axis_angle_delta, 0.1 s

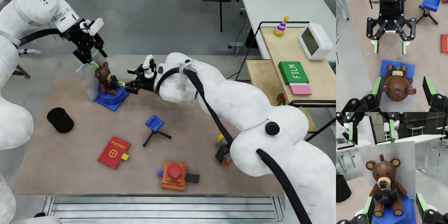R 644 187 153, 37 92 -14, 92 -38 -4, 76. L 644 266 248, -23 -50 -84, -95 30 8, 72. Camera -2 3 879, 53 -2 -85, 0 -100 2

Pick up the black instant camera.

right position: 0.8 -2.2 2.0; rotation: -0.42 0.81 0.41 2.7; gripper: 7.6
left position: -1.1 -2.1 -0.1; rotation: -0.10 0.57 0.81 4.0; gripper: 7.3
